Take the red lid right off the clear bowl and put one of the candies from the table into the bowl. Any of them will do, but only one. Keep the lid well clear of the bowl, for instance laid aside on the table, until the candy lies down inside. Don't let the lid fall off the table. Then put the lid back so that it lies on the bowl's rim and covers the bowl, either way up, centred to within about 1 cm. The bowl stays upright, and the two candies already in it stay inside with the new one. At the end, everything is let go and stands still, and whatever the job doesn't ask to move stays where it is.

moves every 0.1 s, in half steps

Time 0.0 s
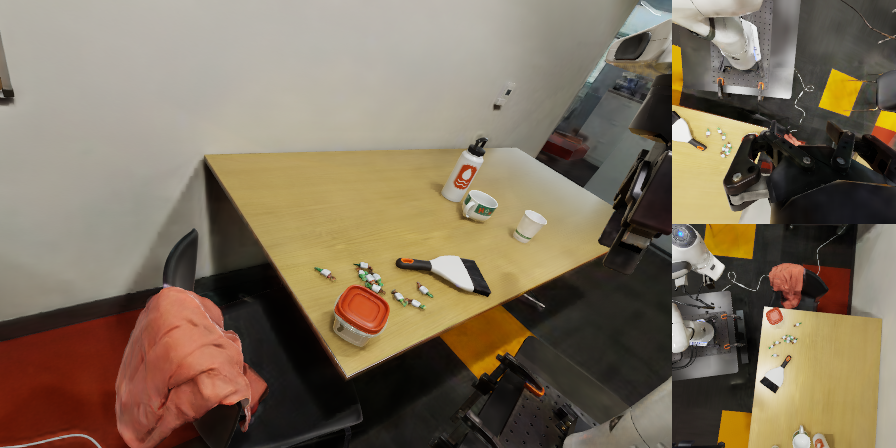C534 R582540320504597475438483423087e691482296

R496516510503498501460
R491532521505494502460
R482560540508492503460
R476580557510490504466
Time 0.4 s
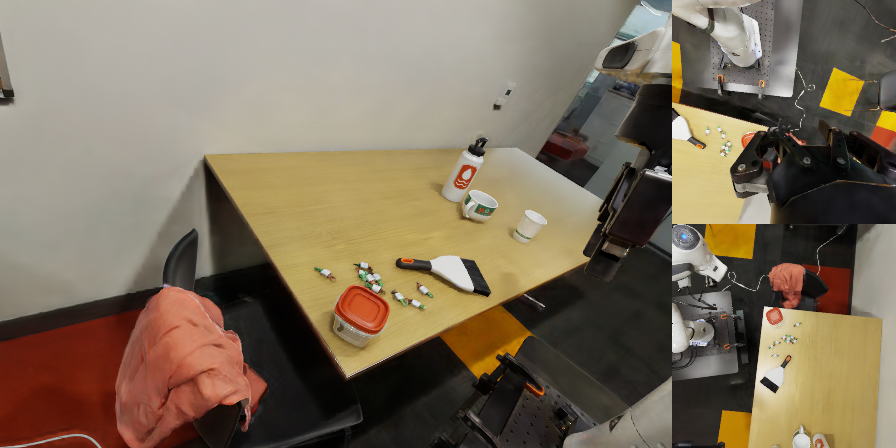C534 R581544322504597477440484422060e690481297

R469606573512490504475
R465622585512488502485
R464632597512488502494
R461638602510488503500
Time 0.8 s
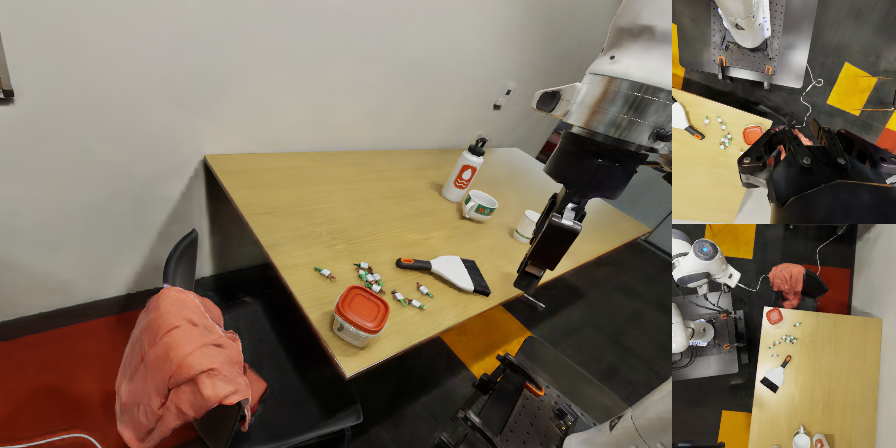C534 R576561333503598483444488418040e684478300

R460640605510488503500
R460638605510488503500
R460638605510488503500
R460638605510488503500
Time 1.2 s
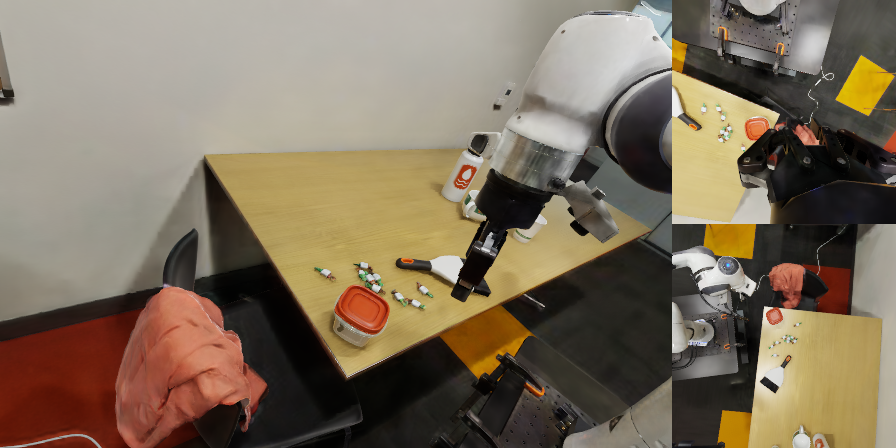C534 R570582346503599488447491415040e670474307

R459638605510488503500
R459640605510488503500
R457640606510488503500
R457640606510488503500
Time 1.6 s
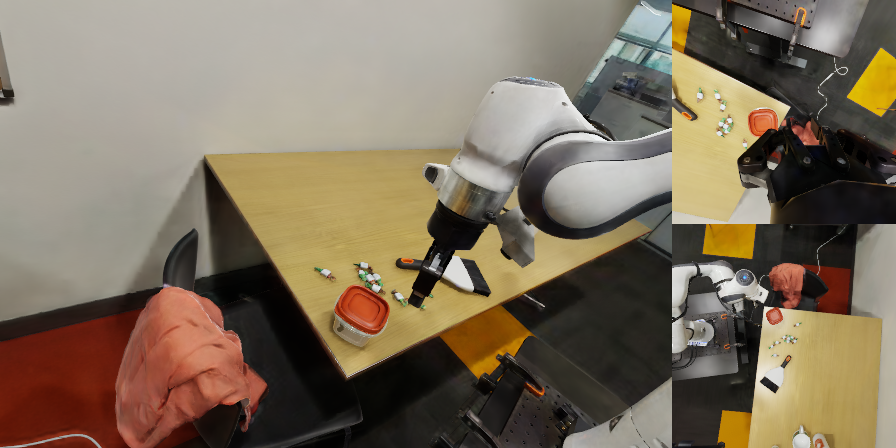C534 R565602360502600493451495413040e654473319

R455630602508488503500
R454620599508488503500
R455600587508488503500
R459586579510488503500
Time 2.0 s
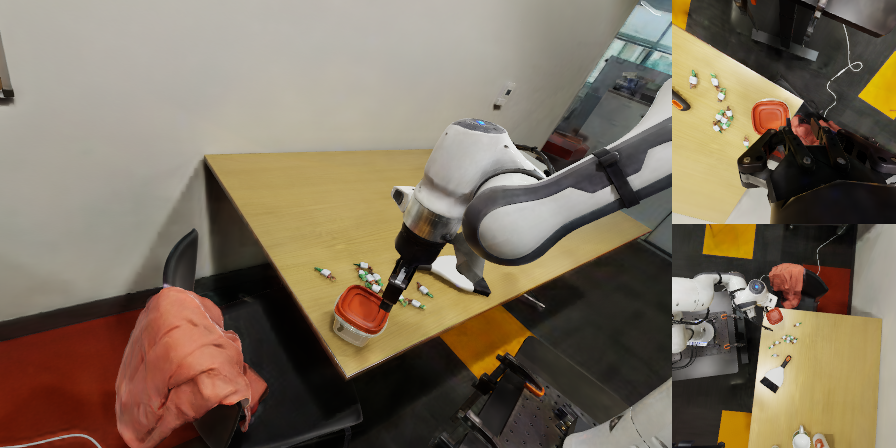C534 R561620371501600497456498410040e639477332

R465562564508492503500
R472546553505494502500
R479524539
R484510530
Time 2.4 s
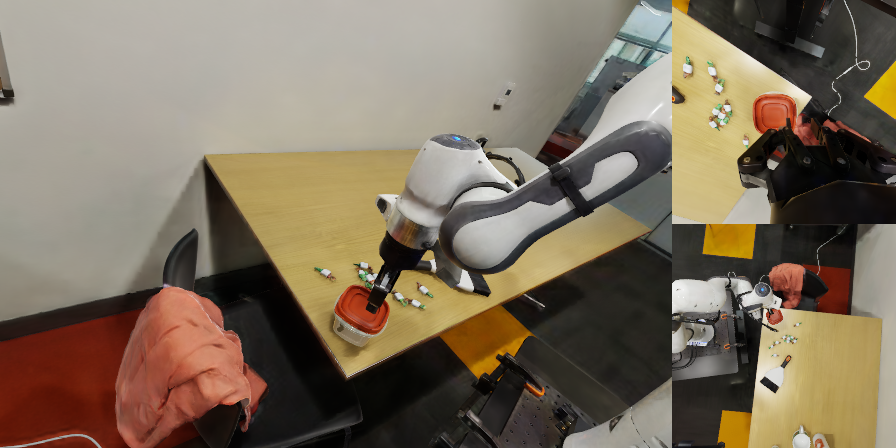C534 R558627376501600498458499409040e631481338

R488502524
R491498521
R493498520
R496498517
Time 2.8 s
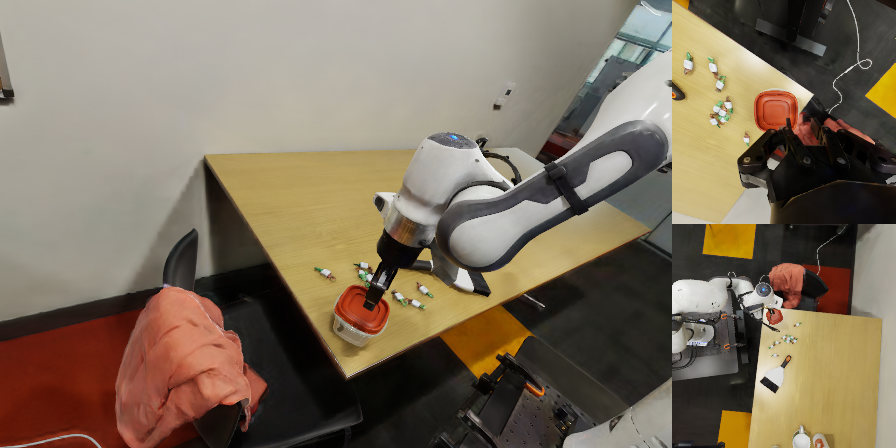C534 R557627377501600499458499409040e631481338

R498500512
R499502507
hold
hold
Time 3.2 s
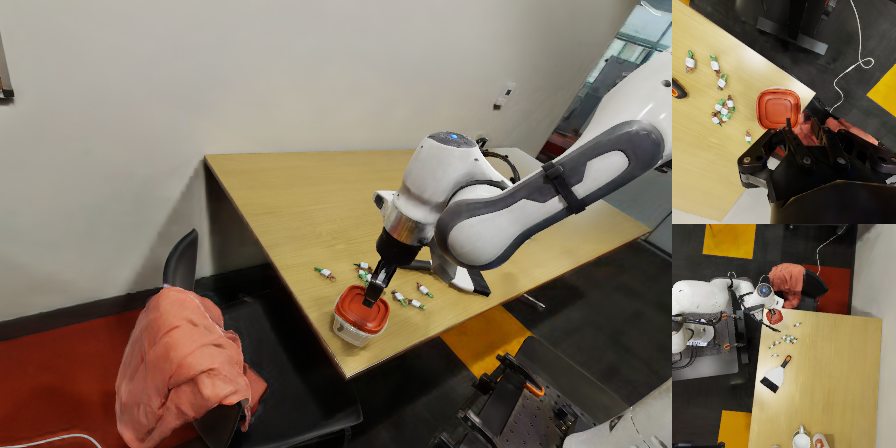C534 R556627379500600500458500409040e630482339

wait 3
R497514499
R496528500
R493550503500502500500
R491562504
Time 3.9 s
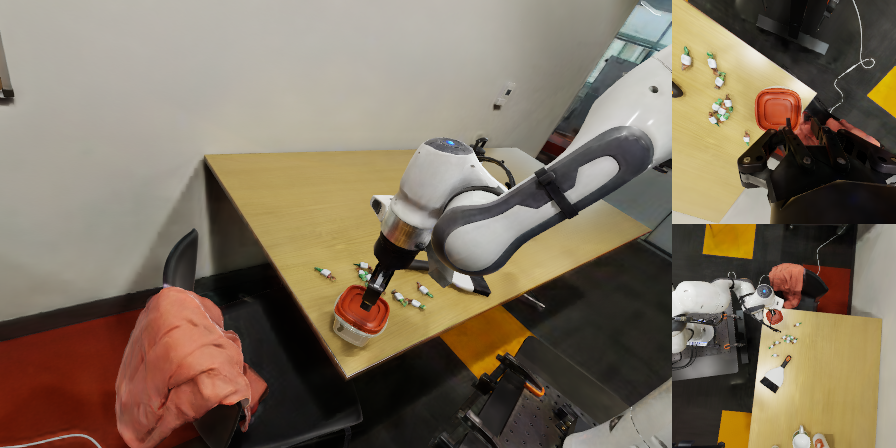C534 R556631379500600500459500409040e628483341

R491556504
R490552502500506500500
R489542500500506500500
R490536497500508500500
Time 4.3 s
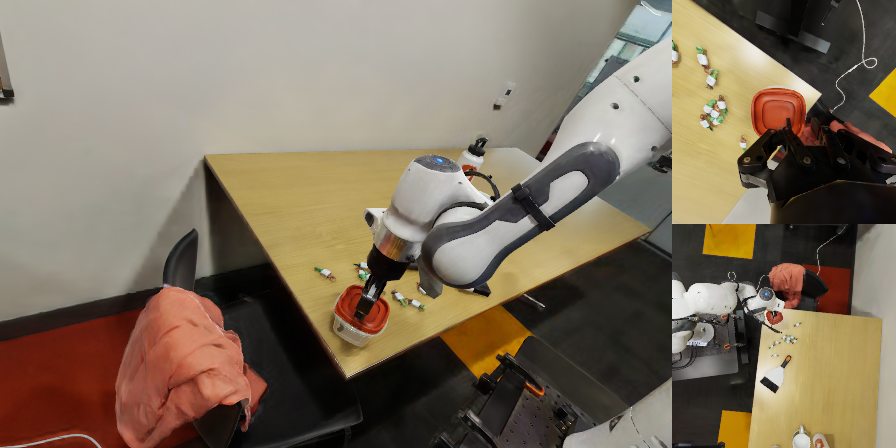C534 R556638380500600499460499408040e624487345

R490530497502508499500
R492524497502508499500
R494522496502506499500
R493520494502506499500
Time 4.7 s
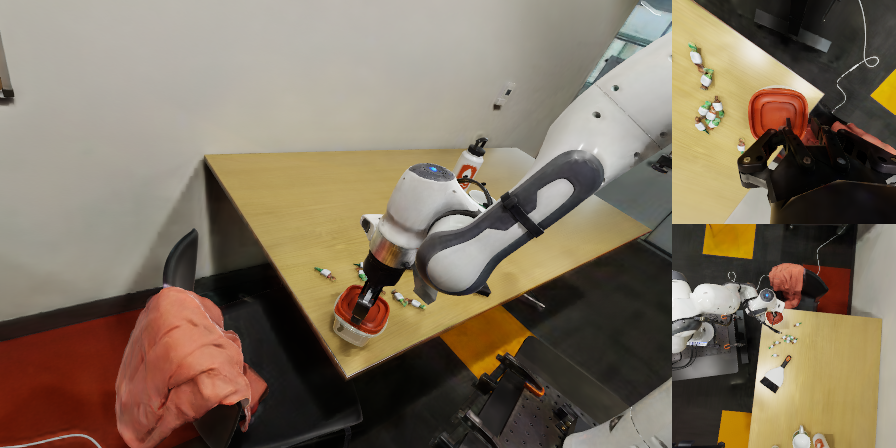C534 R555642380500600499459499409040e621489347

R493518494502506499500
R493516494502506499500
R496514495501506497500
R496508495501506497500
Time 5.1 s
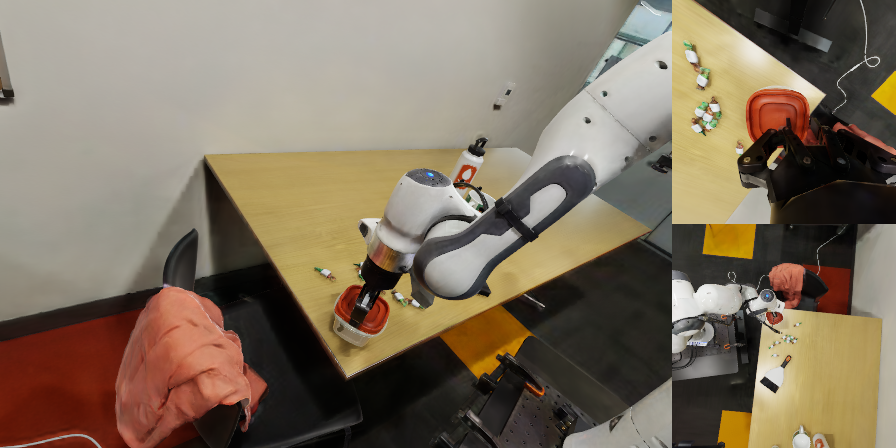C534 R555644380500600499459499409040e620490348

R496504495502506499500
R496500495502506499500
R498502494502506499500
R498502494502506499500
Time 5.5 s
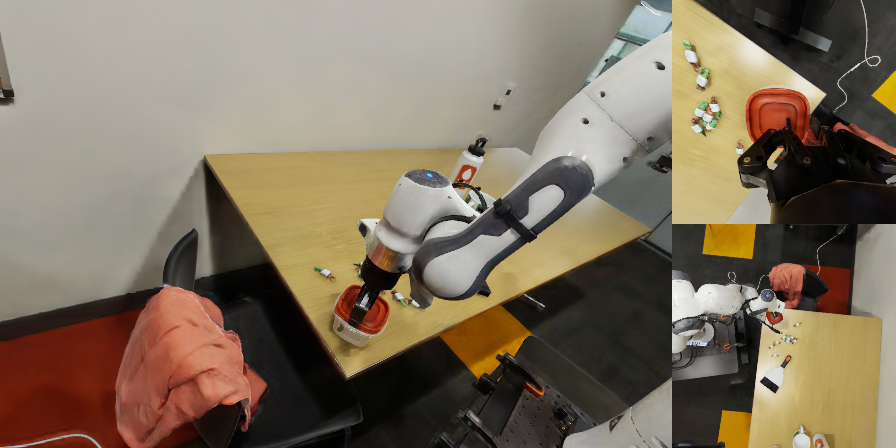C534 R555645381500600499458499409040e619491348

R497502493
R498502494
hold
hold
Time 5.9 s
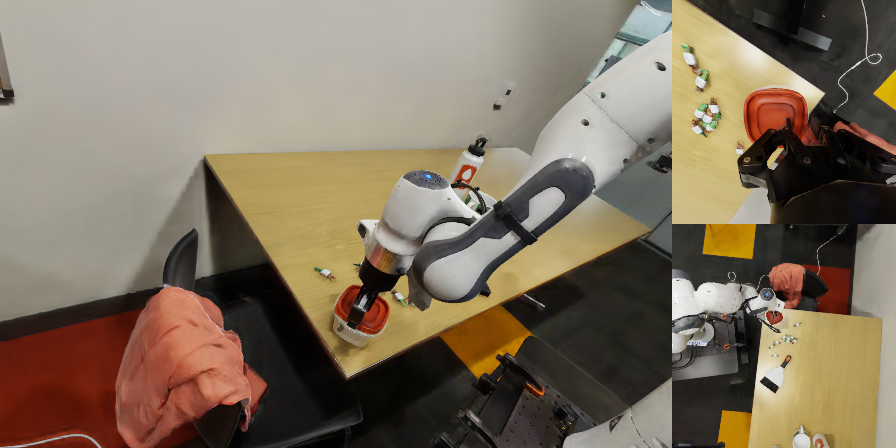C534 R554645380500600500457500410040e619491347

hold
hold
R502500499500500500460
R502500499500500500460
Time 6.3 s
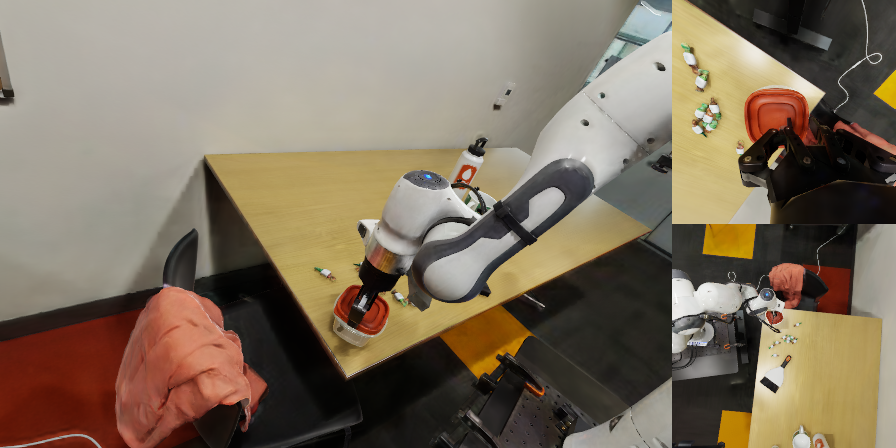C534 R554645380500600500457500410032e619491347

R502500499500500500463
R503502497497500499473
R506502498497500499478
R506502498497500499478
R506502498497500499478
R506502498
R506502498
R506502498
R505502496
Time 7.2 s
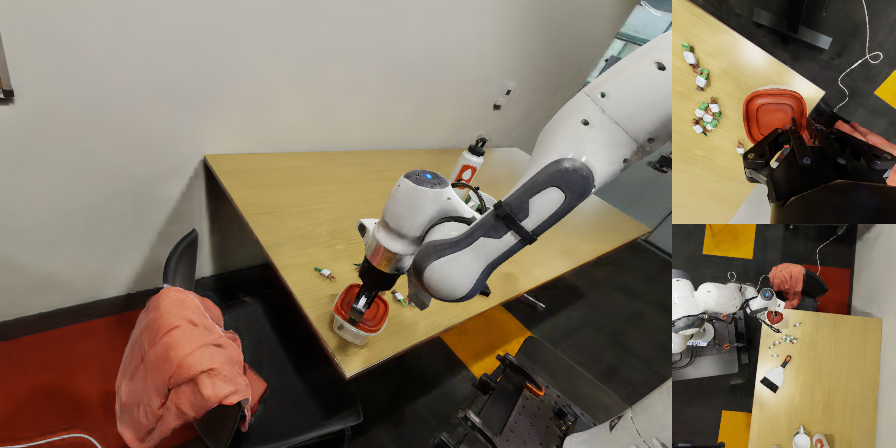C534 R554645380500600500457500410022e619491347

R505498496
R505494496
R503484497
R503474497
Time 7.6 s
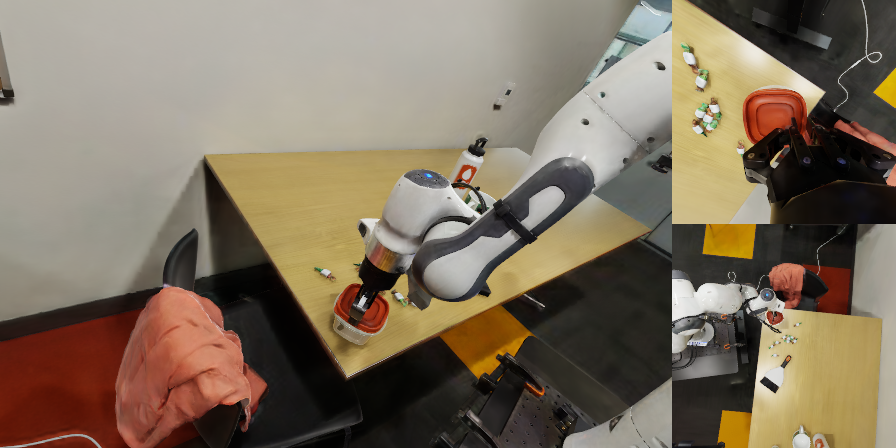C534 R554645380499600500456500410022e619491348

R500450511
R496428528
R482424572
R469430610
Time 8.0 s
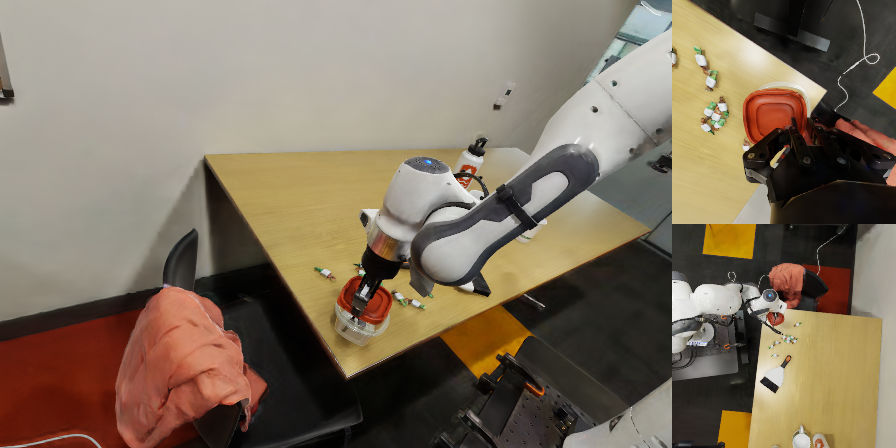C534 R554640385501600499455499411022e621490348

R459452644
R452476664
R446498675
R440512682
